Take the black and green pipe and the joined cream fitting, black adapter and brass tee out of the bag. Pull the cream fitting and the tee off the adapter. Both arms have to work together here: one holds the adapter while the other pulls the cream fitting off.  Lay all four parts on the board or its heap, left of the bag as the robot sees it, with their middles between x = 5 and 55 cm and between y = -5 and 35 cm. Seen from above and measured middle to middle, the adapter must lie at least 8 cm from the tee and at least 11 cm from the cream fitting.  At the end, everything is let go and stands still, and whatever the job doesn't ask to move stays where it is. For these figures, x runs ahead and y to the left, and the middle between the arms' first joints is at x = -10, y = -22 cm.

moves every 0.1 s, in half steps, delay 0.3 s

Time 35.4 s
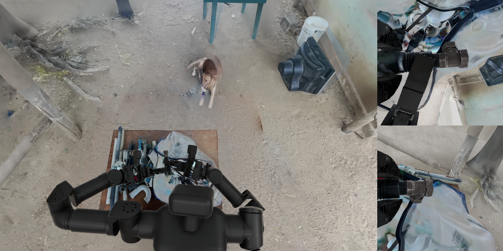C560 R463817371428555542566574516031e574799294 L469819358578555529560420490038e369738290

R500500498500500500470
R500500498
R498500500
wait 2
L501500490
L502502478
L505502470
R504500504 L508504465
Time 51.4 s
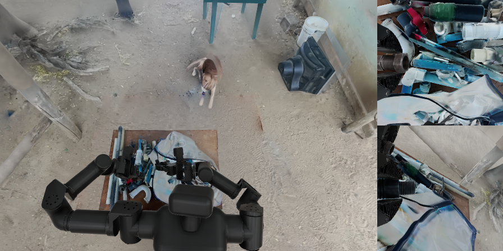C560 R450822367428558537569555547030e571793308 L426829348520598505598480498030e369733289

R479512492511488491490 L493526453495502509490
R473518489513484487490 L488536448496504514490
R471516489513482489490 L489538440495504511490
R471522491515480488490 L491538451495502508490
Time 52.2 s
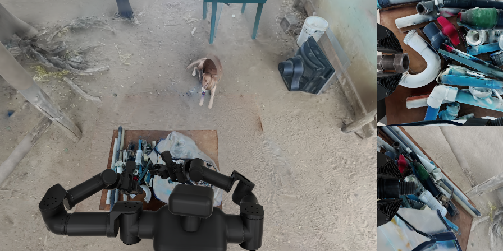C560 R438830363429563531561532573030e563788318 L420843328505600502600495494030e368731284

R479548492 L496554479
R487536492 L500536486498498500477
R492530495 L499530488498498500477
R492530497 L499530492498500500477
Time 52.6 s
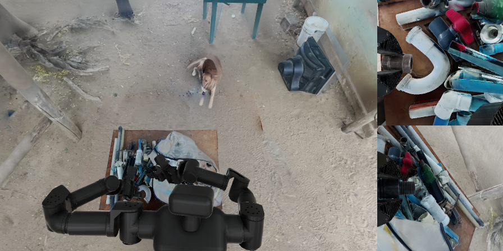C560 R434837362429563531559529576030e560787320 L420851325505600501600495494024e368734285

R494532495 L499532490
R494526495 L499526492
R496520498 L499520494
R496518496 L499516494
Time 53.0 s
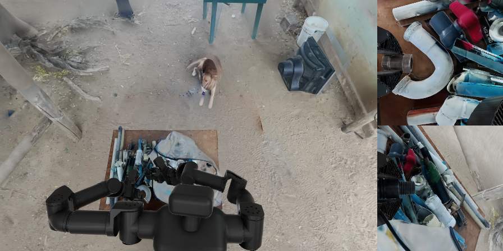C560 R432844361429564531559529575030e557788318 L420858323506600501600494494024e369737286

R496516498e499494506 L499514494
R496514498e499494508 L499514494
R498512502 L499516494
R498510500 L499518494
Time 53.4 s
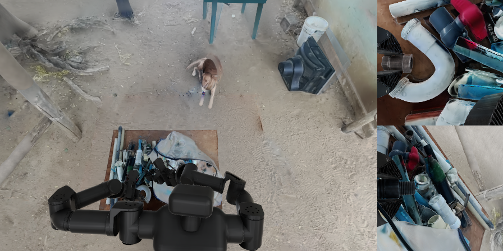C560 R432847360429564531559529575030e557788318 L420860323506600500600494494024e369739287

R500508500 L497518494
R500500500 L500500500
L500500500
L498498502
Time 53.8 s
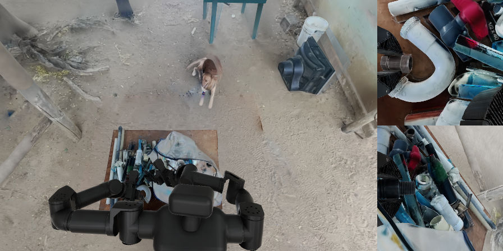C560 R432848361429564531559529575030e556788318 L421860323506600501600494494024e369739287

L500496500
L498496502
hold
hold
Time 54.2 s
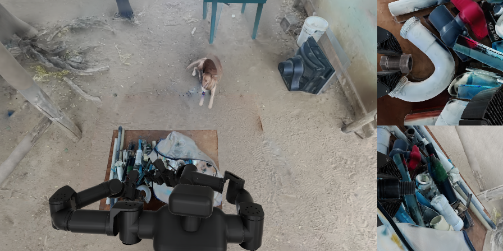C560 R431848360429564531559529575030e556788318 L421860323506600500600494495024e369739287

R500502502500500500514 L496500496502500500518
R500502502500500500514 L493500493502500500518
R500502500500500500512 L491504487500500500516
R500502500500500500505 L494504485498500500508
L495504487
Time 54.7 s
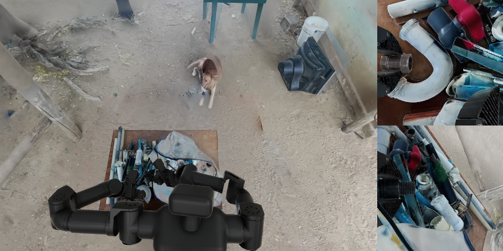C560 R432848361429564531559529575038e556788318 L420859324506600501600494495034e369739287

R500502500 L497506490
R498504500 L495510491
R498504500 L495512491
L495510493
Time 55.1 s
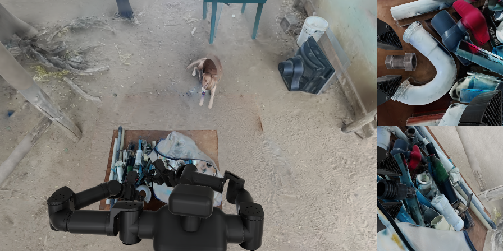C560 R432849361429564531559529575042e556788318 L419860322506600501600494494041e369738286

L499506494500500500496
Re503494506 L498504496
Re503494506 L499504494
L501502494
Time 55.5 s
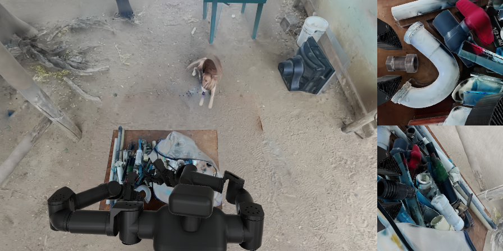C560 R431849361429564531559529575042e556788318 L418861322506600501600494494041e369738286

L500502496
hold
hold
hold
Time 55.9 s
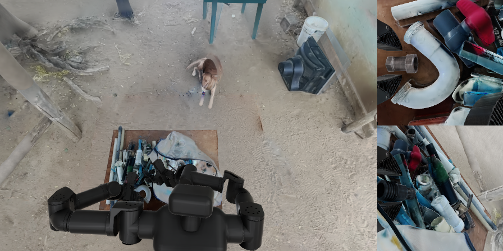C560 R431849360429564531559529576042e556787319 L418861321506600501600494494038e369738286

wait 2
R515476494 L500482500
R529450489 L500464500
R544418487 L500436504
R552400488 L499420508
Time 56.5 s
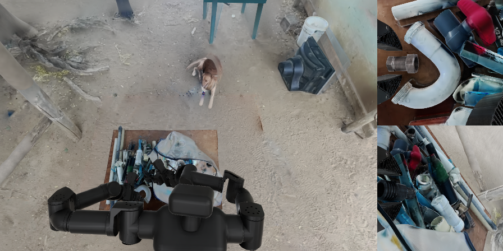C560 R433847360430564531560529575042e560786320 L418860320506600500600494495038e368735285

R557394492 L499410510
R557394494 L501408510
R553410498e548486499 L501422508
R544422499e539488496 L499436508
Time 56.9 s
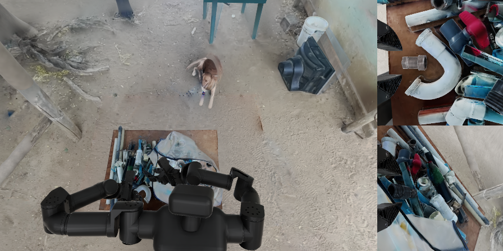C560 R444829357430565531560529575042e570784321 L418844320506600500600494495038e368727281

R524458499 L499466506
R506484499 L499488508
L502498504e501492506
L502498504e501492506
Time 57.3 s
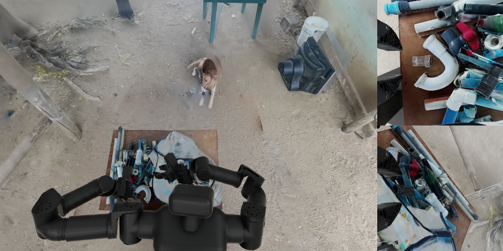C560 R451817357429564531559529575042e576781321 L418834321506600501600494495038e368721277

hold
hold
hold
hold
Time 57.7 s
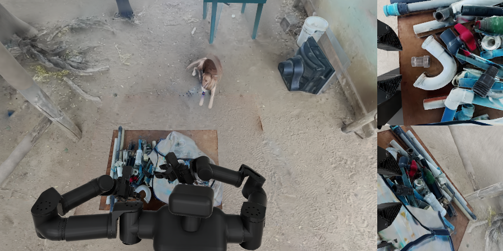C560 R451817357430564531559529575042e577781321 L418834321506600501600494495038e368719278

hold
hold
hold
hold
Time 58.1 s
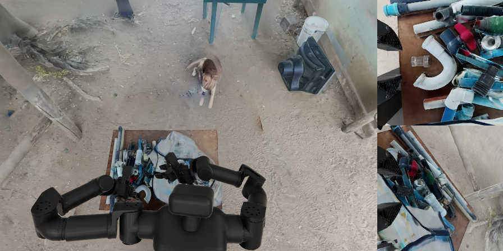C560 R451817357429564531559529575042e577781322 L418834321506600501600494495038e368719278

hold
hold
hold
hold
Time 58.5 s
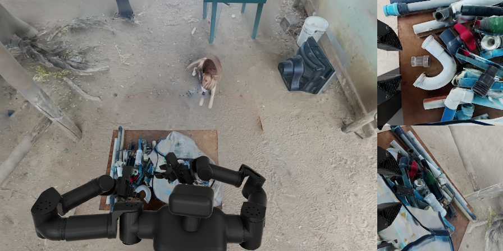C560 R451817357429564531559529575042e577781321 L418834321506600501600494495038e368719278

hold
hold
hold
hold
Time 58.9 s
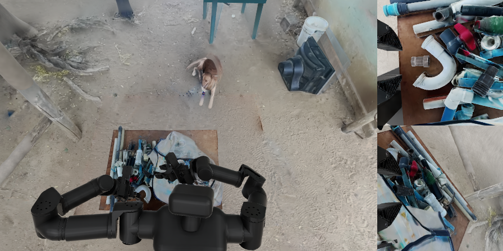C560 R451817357429564531559529575042e577781321 L418834321506600501600494495038e368719278

done
